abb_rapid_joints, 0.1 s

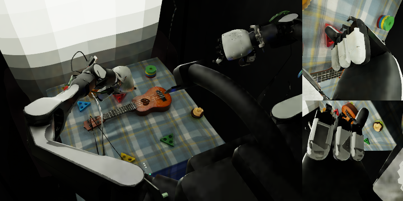R joints -27 -27 75 -90 62 -16, 414 -367 153, 1 0 -100, -45 -89 -1, 56, tips 40 115 72, 44 38 85, 26 79 3, 39 82 -12, 57 74 -22. L joints 17 -89 96 137 -30 -19, 561 53 29, 19 34 -92, 26 -92 -29, 41, tips 23 -106 81, 23 -43 87, 19 -76 14, 35 -75 4, 52 -75 -7. Camera -245 248 857, 62 -29 -73, -42 -91 0
T_ROB_R: MoveAbsJ [-26.6,-27.2,75.2,-89.9,62.1,-16.3], vmax, fine, tool0;
T_ROB_R: g_MoveTo 56.3;
T_ROB_R: Set_thumb [39.7,115.5,71.7];
T_ROB_R: Set_index [44.2,37.6,85.3];
T_ROB_R: Set_middle [25.9,79.4,3.4];
T_ROB_R: Set_ring [39.1,81.9,-12.1];
T_ROB_R: Set_little [56.6,73.6,-21.7];
T_ROB_L: MoveAbsJ [17.3,-88.5,95.9,137.2,-29.7,-18.8], vmax, fine, tool0;
T_ROB_L: g_MoveTo 41.3;
T_ROB_L: Set_thumb [22.9,-105.7,81.4];
T_ROB_L: Set_index [23.4,-42.9,87.2];
T_ROB_L: Set_middle [18.7,-76.0,14.2];
T_ROB_L: Set_ring [35.1,-75.4,3.6];
T_ROB_L: Set_little [51.8,-74.9,-6.9];

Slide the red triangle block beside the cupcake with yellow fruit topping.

T_ROB_R: g_MoveTo 60.6;
T_ROB_R: Set_thumb [39.8,114.9,71.7];
T_ROB_L: MoveAbsJ [18.0,-87.1,98.6,134.1,-32.3,-15.1], vmax, fine, tool0;
T_ROB_L: g_MoveTo 38.6;
T_ROB_L: Set_thumb [22.8,-106.3,81.5];
T_ROB_L: Set_index [23.3,-42.7,87.2];
